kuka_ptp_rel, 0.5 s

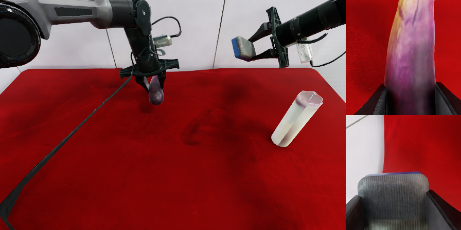R joints -13 119 -91 52 53 27, 508 -262 159, 45 57 -69, -75 -19 -64, 47. L joints -30 136 -114 -4 64 -34, 433 38 77, 9 -14 -99, 8 -99 15, 35. Camera -19 -14 441, 68 0 -74, -1 -100 0

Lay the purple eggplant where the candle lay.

R: GRIP(3.2)
L: PTP_REL {A1 6.60, A2 0.82, A3 -1.39, A4 5.98, A5 0.23, A6 -30.43}
L: GRIP(29.5)
